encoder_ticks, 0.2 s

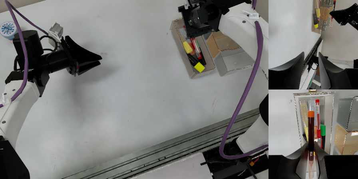R joints 3 108 89 -46 8 3, 425 -305 111, 42 -13 -90, -6 -99 11, 11. L joints -16 122 85 -5 56 -53, 431 31 133, 20 -91 -37, 5 -37 93, 28. Camera 142 4 753, 24 -9 -97, -34 -94 0
2082,3282,3062,1526,2142,2087,11,1865,3431,3016,1994,2687,1451,28

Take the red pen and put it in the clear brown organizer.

2069,3284,3070,1510,2180,2061,0,1878,3403,3015,1985,2713,1465,27
